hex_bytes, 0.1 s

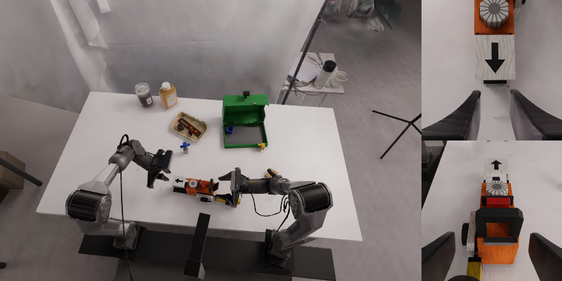R 45 950 339, -87 47 13, 16 2 99, 70. L -180 932 383, 45 89 -8, -17 0 -99, 24. Camera 1059, 0 86 51, 100 -1 0

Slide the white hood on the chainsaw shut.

8098028007FE8097FD4C4800800800800800800C32
